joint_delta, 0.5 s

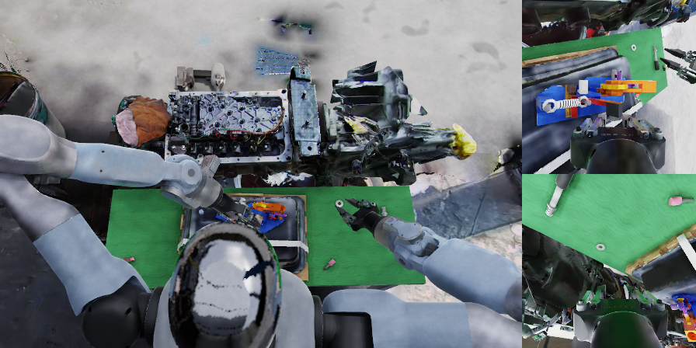R joints -62 -24 -15 130 -107 -7 0, 354 -270 616, 57 43 -70, -65 76 -7, 36. L joints 118 54 -65 -124 -162 22 -6, 271 -16 633, -16 -60 -78, -20 -76 62, 30. Camera -28 -38 1726, 38 1 -92, 6 -100 1

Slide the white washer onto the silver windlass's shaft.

R458608470407445436486501 L500500500500500500500470
